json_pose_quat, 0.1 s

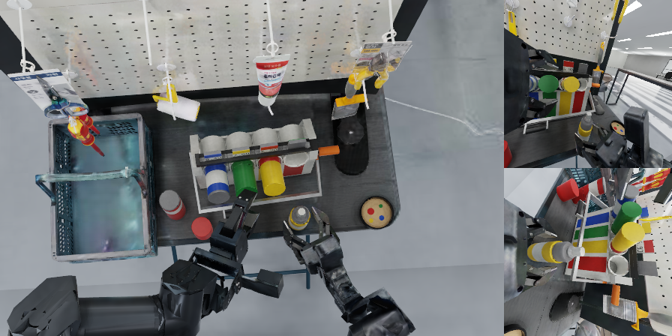R 517 -109 50, 85 39 -35, 42 -91 0, 62. L 524 1 219, 82 -44 -35, -41 -5 -91, 64. Camera 280 4 1603, 22 -1 -97, -4 -100 0
{"right": {"position": [0.517, -0.109, 0.050], "rotation": [0.123, -0.803, -0.174, -0.557], "gripper": 0.062}, "left": {"position": [0.524, 0.001, 0.219], "rotation": [0.231, -0.503, 0.651, -0.519], "gripper": 0.064}}

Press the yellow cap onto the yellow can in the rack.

{"right": {"position": [0.510, -0.112, 0.053], "rotation": [0.123, -0.802, -0.174, -0.558], "gripper": 0.063}, "left": {"position": [0.522, -0.026, 0.223], "rotation": [0.233, -0.505, 0.650, -0.518]}}
